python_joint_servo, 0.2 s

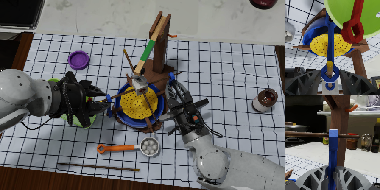R joints -52 -37 -4 -108 38 -31 -47, 446 -70 118, 90 42 3, 42 -91 3, 9. L joints 44 -10 -30 -128 122 -37 20, 363 107 171, 35 -61 -71, 89 46 4, 24. Camera 88 -12 806, 42 3 -91, 8 -100 0
right.servo_j([-0.910, -0.651, -0.063, -1.877, 0.666, -0.537, -0.824])
right.gripper.move(0.009)
left.servo_j([0.776, -0.172, -0.523, -2.230, 2.122, -0.639, 0.344])
left.gripper.move(0.024)

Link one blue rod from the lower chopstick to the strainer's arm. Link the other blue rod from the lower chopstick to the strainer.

right.servo_j([-0.912, -0.652, -0.061, -1.877, 0.666, -0.536, -0.824])
right.gripper.move(0.000)
left.servo_j([0.781, -0.175, -0.519, -2.227, 2.123, -0.636, 0.340])
left.gripper.move(0.000)
